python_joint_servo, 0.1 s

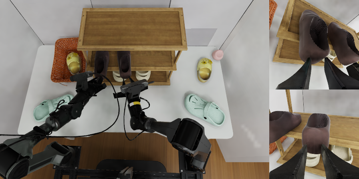R joints 63 110 -50 57 -58 -29, 347 28 217, 93 32 -18, 32 -95 0, 24. L joints -29 72 -29 -31 -13 -6, 334 163 232, 81 -31 -49, -2 -86 51, 25. Camera -25 -31 1021, 37 2 -93, 4 -100 -1
right.servo_j([1.095, 1.914, -0.876, 0.992, -1.009, -0.509])
right.gripper.move(0.024)
left.servo_j([-0.504, 1.253, -0.507, -0.544, -0.228, -0.107])
left.gripper.move(0.025)

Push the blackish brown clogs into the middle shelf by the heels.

right.servo_j([1.014, 1.965, -0.975, 0.939, -0.944, -0.527])
left.servo_j([-0.474, 1.377, -0.604, -0.455, -0.248, -0.188])
left.gripper.move(0.024)
